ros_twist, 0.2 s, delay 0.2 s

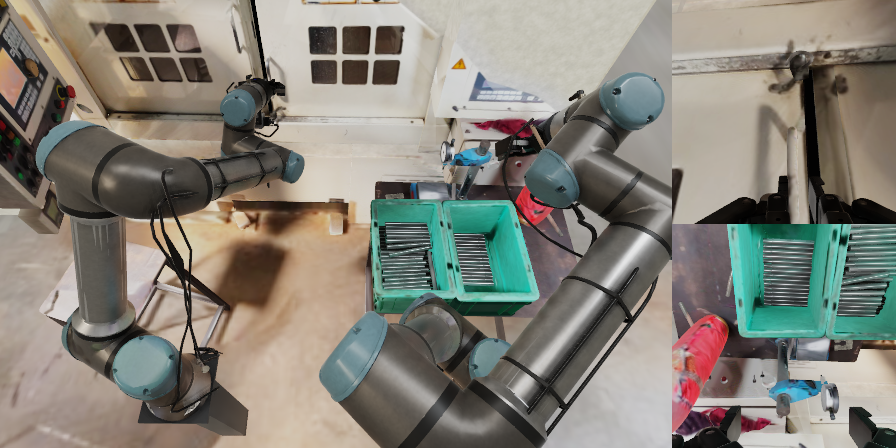R 383 -407 414, 48 2 -88, -3 100 1, 88. L 800 179 257, 88 -9 -46, 10 99 1, 21. Camera -192 -21 1044, 54 0 -84, 1 -100 1

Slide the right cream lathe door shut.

right_twist: {linear: {x: 0.017, y: -0.099, z: -0.042}, angular: {x: -0.02, y: 0.14, z: 0.09}}
right_gripper: {position: 0.086}
left_twist: {linear: {x: -0.012, y: -0.019, z: 0.007}, angular: {x: 0.00, y: 0.01, z: -0.02}}
left_gripper: {position: 0.044}
